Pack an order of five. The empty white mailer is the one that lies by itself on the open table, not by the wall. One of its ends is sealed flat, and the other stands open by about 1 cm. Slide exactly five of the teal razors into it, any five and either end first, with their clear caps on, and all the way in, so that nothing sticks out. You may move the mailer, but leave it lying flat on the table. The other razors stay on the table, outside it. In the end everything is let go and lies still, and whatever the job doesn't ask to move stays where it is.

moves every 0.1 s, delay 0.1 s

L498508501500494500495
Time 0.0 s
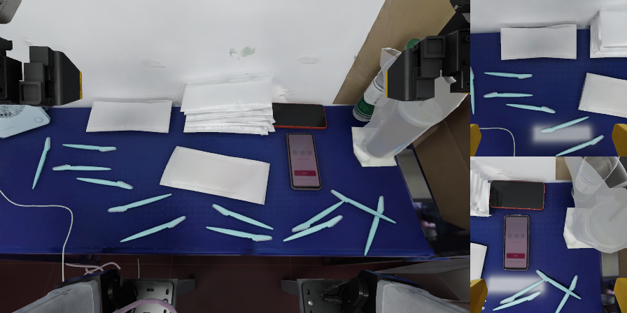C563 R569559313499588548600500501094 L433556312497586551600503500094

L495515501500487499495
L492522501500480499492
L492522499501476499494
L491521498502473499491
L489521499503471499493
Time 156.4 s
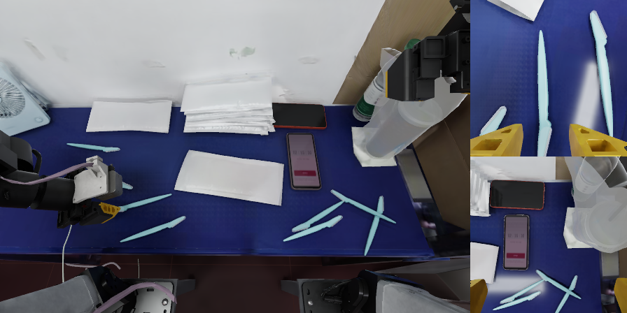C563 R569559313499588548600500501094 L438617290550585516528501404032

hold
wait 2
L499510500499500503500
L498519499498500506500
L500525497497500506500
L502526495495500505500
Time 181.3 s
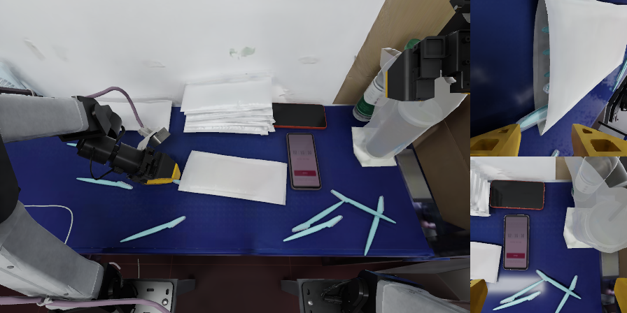C563 R569559313499588548600500501094 L463627307573568491567426490036

L492497512503499499500
L492498510
L492501507501499499500
L493503505
L495502505
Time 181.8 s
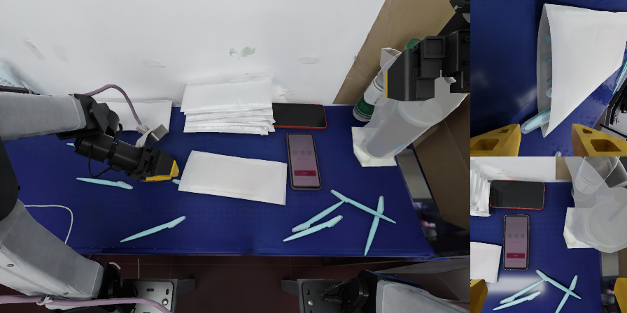C563 R569559313499588548600500501094 L462627309573567492567426489036

L495501505
L502499501
L509499497500500499500
L511499496
L513498495
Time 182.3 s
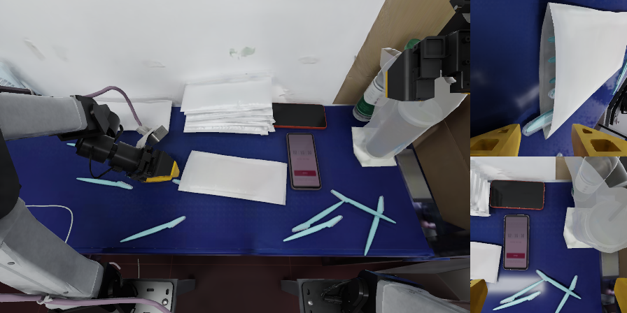C563 R569559313499588548600500501094 L463627308574567492566426490036

L512496498
L511494499
L511494499
L510495499
L507495499
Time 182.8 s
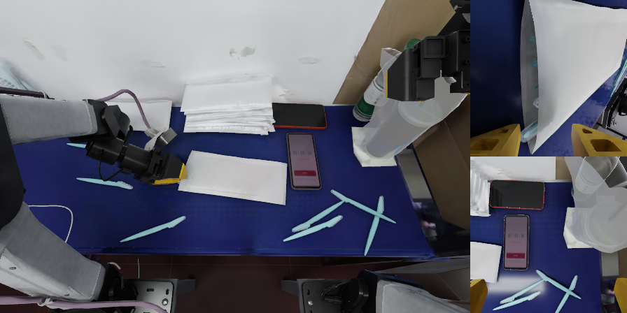C563 R569559313499588548600500501094 L468628307574567491566425491036

L507495499
L508495500
L507495500
L504495499
L501495500
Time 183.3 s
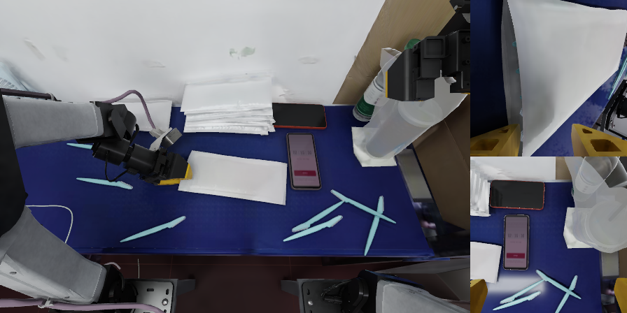C563 R569559313499588548600500501094 L470628307574567491566425491036

L501498499500500500500
L500501498500501501500
L500501498
L500500498
L500500498
L500500498
L500500498
L500500498
L499500498
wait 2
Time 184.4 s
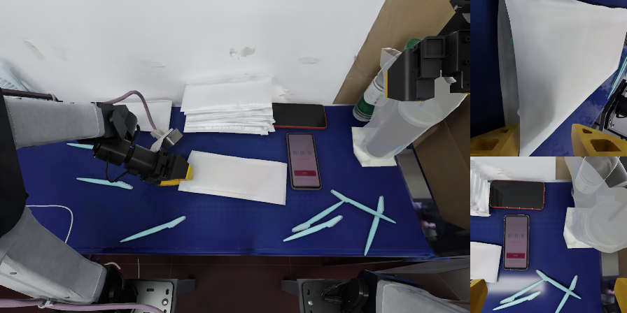C563 R569559313499588548600500501094 L471628307574567490566425492036

hold
L491499505501500502500
L483497510503500503500
L480495511503500502500
L478495513504500502500
L483487506502501499500
L488480500500502498500
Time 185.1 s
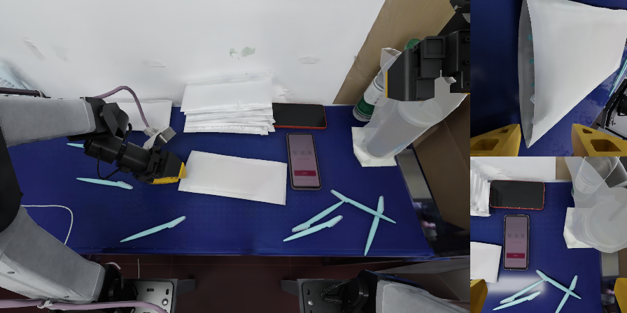C563 R569559313499588548600500501094 L466626307573568490567426493036

L481472505502499498514
L472466512505495499514
L458462518508490501535
L450460519508487502528
L455468516507489502530
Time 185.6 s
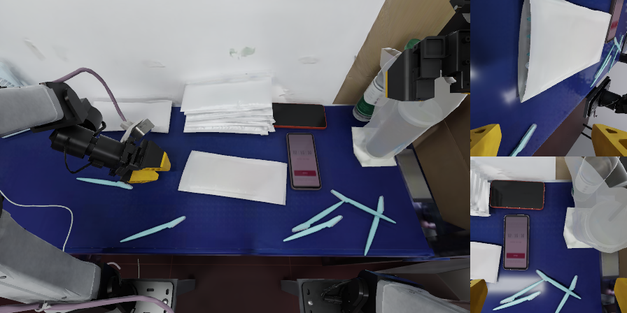C563 R569559313499588548600500501094 L457615307576565493565424502071

L465478513507493502517
L476485509506496502508
L480487508505497502500
L484489507504498502500
L485493507503499502500
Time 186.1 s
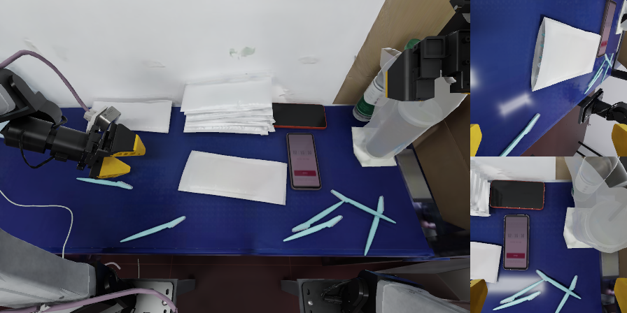C563 R569559313499588548600500501094 L446608309575566503565425507094

L486496506503500501500
L485498506
L485500506
L485502505
L486503505
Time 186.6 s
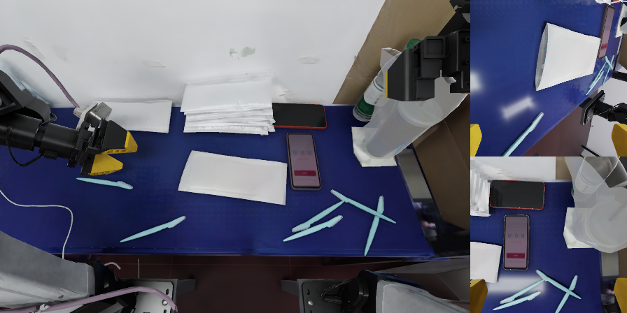C563 R569559313499588548600500501094 L442606310575566506566425505094

L489503504
L492502504
L493501504
L493501504
L493501504
